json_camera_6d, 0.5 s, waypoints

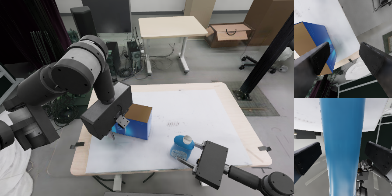R 162 230 616, -84 -26 48, -52 64 -56, 83. L -107 111 496, 0 68 74, -51 63 -58, 54. Base. Head 2 48. Camera 696, 0 -67 -75
{"right": {"position": [0.162, 0.230, 0.616], "rotation": [0.167, 0.722, 0.672, -0.520, 0.643, -0.562], "gripper": 0.083}, "left": {"position": [-0.107, 0.111, 0.496], "rotation": [0.860, 0.378, -0.343, -0.510, 0.634, -0.581], "gripper": 0.054}, "base": [0.000, 0.000, 0.000], "head": [0.033, 0.838]}

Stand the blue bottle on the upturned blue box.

{"right": {"position": [0.149, 0.226, 0.624], "rotation": [0.167, 0.721, 0.672, -0.520, 0.644, -0.561], "gripper": 0.076}, "left": {"position": [-0.107, 0.111, 0.496], "rotation": [0.861, 0.376, -0.343, -0.509, 0.636, -0.581], "gripper": 0.054}, "base": [0.000, 0.000, 0.000], "head": [0.033, 0.836]}
